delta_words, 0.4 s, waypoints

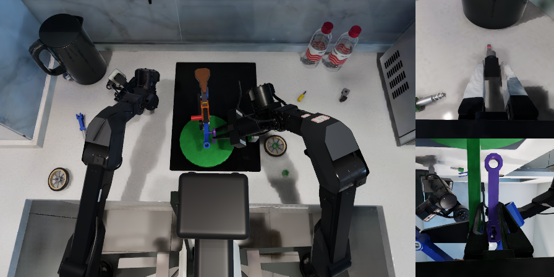R 18 794 287, -85 51 -7, 8 0 -100, 11. L -337 883 496, -72 47 51, 57 -1 82, 15. Camera 929, -1 95 32, 100 1 0

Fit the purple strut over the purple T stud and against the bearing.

R left 6 ccw 1 tipleft 1 close 11 L right 0 tipaway 0 close 15
